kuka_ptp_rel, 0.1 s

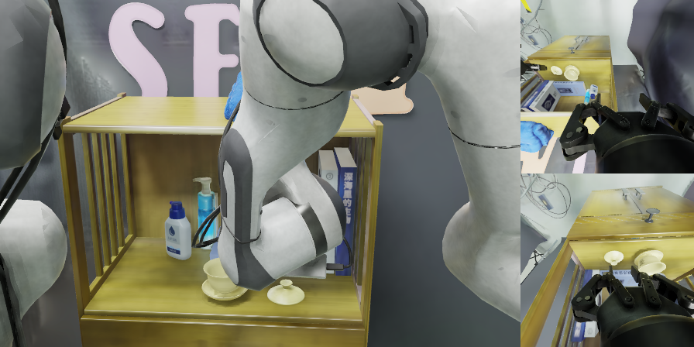R joints -61 -29 109 -154 24 184 33, 440 -36 115, 56 -3 -83, 6 100 0, 46. L joints 29 -63 -11 -159 -24 121 28, 346 369 388, 46 1 -89, 0 100 1, 88. Camera -426 -48 566, 96 6 -29, 6 -100 0

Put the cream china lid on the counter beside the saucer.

R: PTP_REL {A1 0.00, A2 -0.01, A3 0.03, A4 0.02, A5 0.17, A6 0.00, A7 -0.13}
R: GRIP(45.9)
L: GRIP(87.1)
